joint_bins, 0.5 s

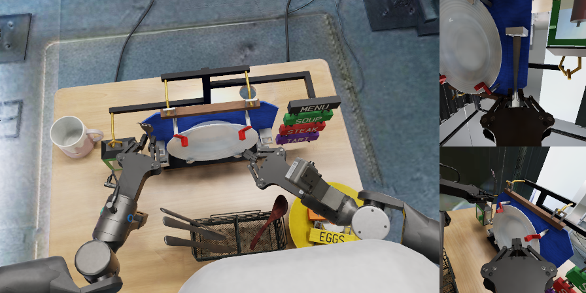R joints 8 66 -61 -126 24 -7 -17, 335 -44 224, 68 71 -17, 73 -63 26, 0. L joints -57 70 116 -125 131 28 -50, 396 150 216, 92 -36 -18, 37 93 0, 11. Camera 96 43 912, 36 -5 -93, -13 -99 0

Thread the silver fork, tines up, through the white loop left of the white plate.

128 128 128 128 128 128 128 0 133 121 129 137 131 134 126 0
